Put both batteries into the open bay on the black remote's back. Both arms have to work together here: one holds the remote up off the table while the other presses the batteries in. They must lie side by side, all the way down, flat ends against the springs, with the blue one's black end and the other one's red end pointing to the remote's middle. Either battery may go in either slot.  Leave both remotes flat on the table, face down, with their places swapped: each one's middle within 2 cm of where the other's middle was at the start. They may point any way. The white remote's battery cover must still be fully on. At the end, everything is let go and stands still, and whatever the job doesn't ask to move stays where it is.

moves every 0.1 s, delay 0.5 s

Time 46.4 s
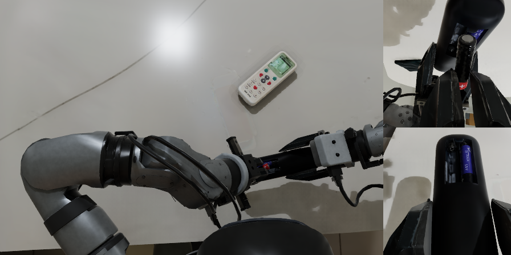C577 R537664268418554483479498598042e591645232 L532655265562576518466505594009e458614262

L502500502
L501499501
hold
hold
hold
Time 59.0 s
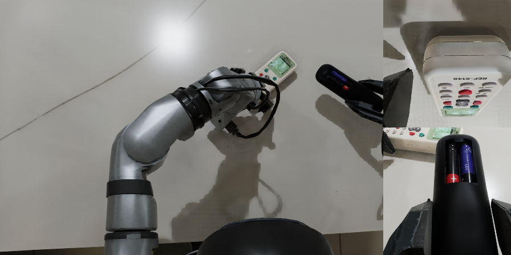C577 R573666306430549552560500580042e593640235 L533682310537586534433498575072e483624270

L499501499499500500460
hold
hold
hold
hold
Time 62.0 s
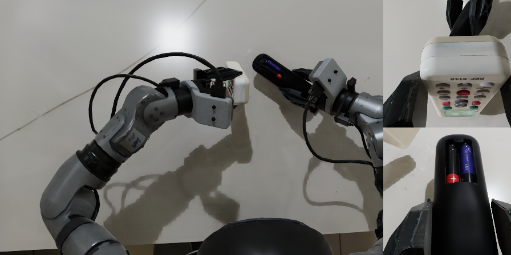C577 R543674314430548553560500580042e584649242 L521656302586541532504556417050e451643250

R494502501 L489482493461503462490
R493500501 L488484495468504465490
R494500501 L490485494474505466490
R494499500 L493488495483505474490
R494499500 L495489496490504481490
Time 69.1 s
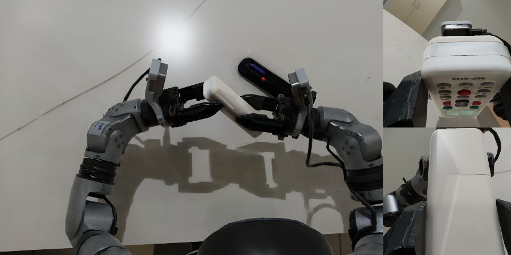C577 R516652293401491514505562578050e576656242 L513648296595473516496438421050e456655244

R498499498
R498499498
R498499498
R498499498
R498499498
R498499498
R498499498 L502501501500500501526
R499499498 L502501501500500501526
L501500500500500500522
R502498503 L501500499500501500505
R502498503
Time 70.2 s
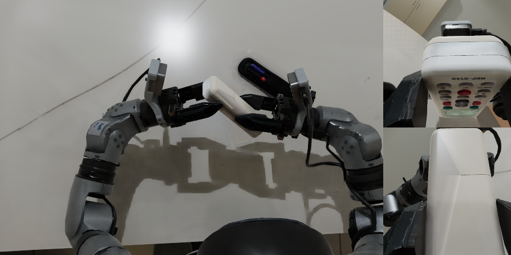C577 R516652293401491514505562578050e576656242 L512648296595473516496438421050e456655244

R502499503
R502500502
L497502500
L494502499
L486505498
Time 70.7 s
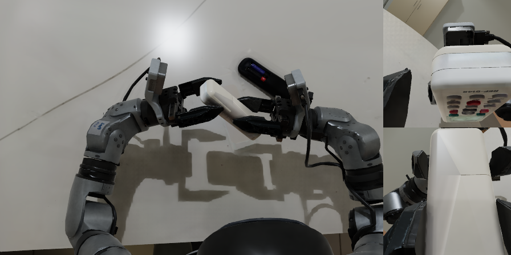C577 R515652292401491512503563578050e576656243 L512648297595474517497438421075e456655244

L478507498
R497504504500501497490 L466504494504495501500
R493507507501501494490 L458499490509491500500
R483516517503501484490 L457489485515487500500
R476525525505502475490 L461479483520486500500
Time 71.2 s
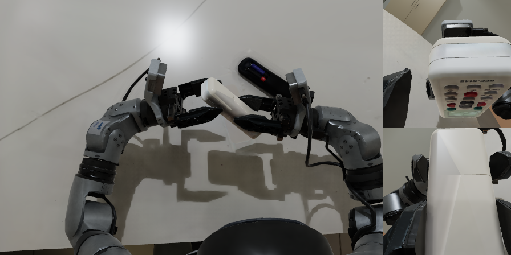C577 R515651292401490512504562578050e575656243 L511649296595473515495438421075e455655242

R468535534511504465490 L471478487518488500500
R465543539516506459490 L480481492514491500500
R466545539519506459490 L489488497508494499500
R470545537520506461490 L493494499504497500500
R478541530518505468490 L496497500
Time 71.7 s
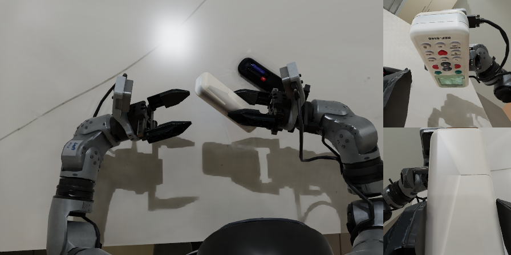C577 R510654298401504514513557581050e572654248 L496650290593473524507447415075e449654234

R485537525517504474490 L497499500
R492532517513502482490 L497499500
R494527511510501488490 L497499500
R497518507506500494490 L497499500
R497511504504500497490
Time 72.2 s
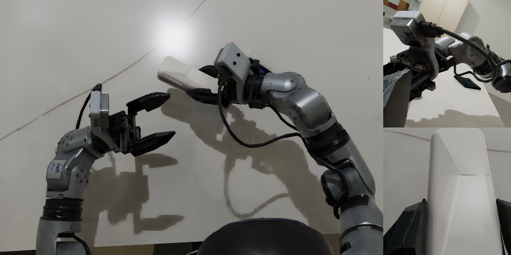C577 R494670313416547528540519590050e562649260 L491645288592470527513458410075e447653227

R499507502502500497490
R500508500501500497490
R501508499501500497490
R501507498500500497490
R501507498500500496490
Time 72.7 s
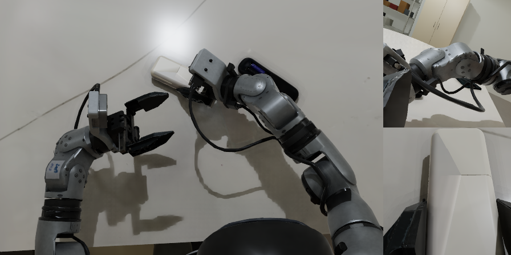C577 R492680317424555536544502590050e555648262 L491645288591470528513458410075e447653227

R501507498500500496490
R501507498500500497490
R501507498499500497490
R501506498
R502506498
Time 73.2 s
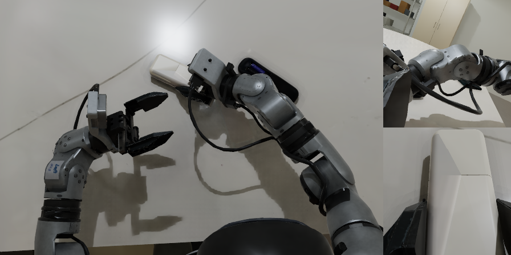C577 R491680318424553537544501590049e554648262 L490645288591470528514458410075e446653227

R499502498499499499514
R497498498500499500514
R499495498501499501512
R498487500503499503500
R502480499503499502500
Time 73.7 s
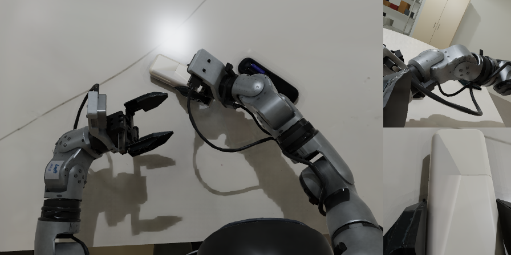C577 R491680318424554537544499590049e554648262 L490645288591470528514458410075e446653227

R506475498
R517466494501501501500
R526459491500503501500
R536455489499505499500
R538453487499505499500
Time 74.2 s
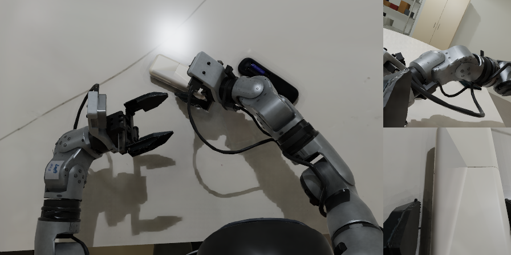C577 R492681316425556536543500590062e556649261 L490645288591470528514458410075e446653227

R539457487499506499500
R538462489499506499500
R528471492499504499500
R520479495500503500500
R508485498
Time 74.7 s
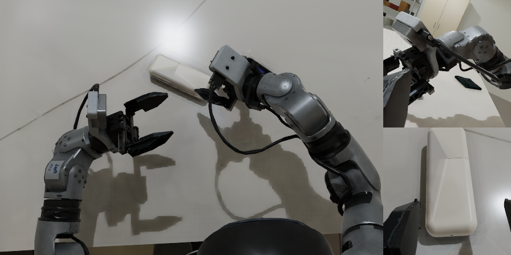C577 R506667314430560539549499587062e566646261 L490645288591470528514458410075e446653227

R502488501
R501493502
R500493503
R500493503
R500493503
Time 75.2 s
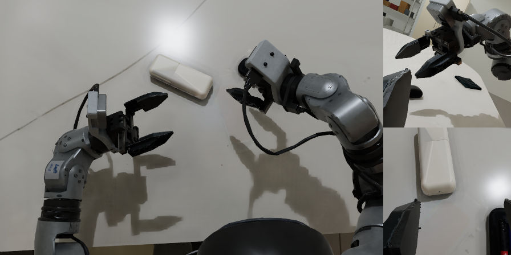C577 R518658310435563542554500584062e574642260 L490645288591470528514458410075e446653227

R500494502
R500495502
R499497501
hold
hold
hold
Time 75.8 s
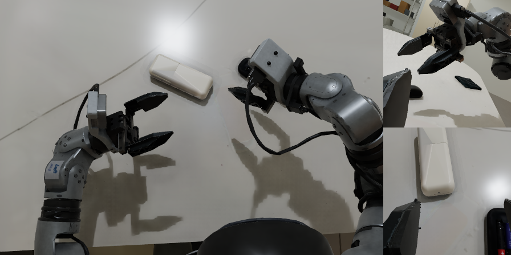C577 R518657310434562543554500584062e574642260 L490645288591470528514458410075e446653227

hold
hold
hold
hold
hold
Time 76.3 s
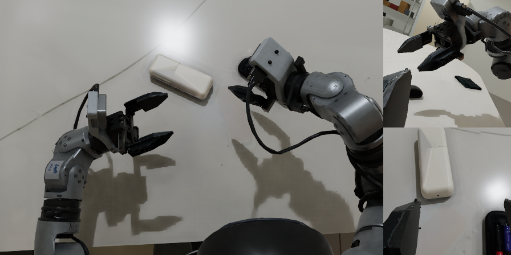C577 R518656311434561543554499584062e574642260 L490645288591470528514458410075e446653227

hold
hold
hold
hold
hold
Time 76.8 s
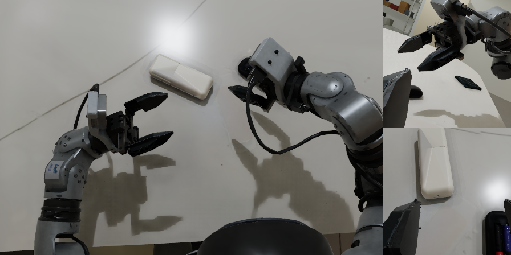C577 R518656311434561543554499584062e574642260 L490645288591470528514458410075e446653227

done
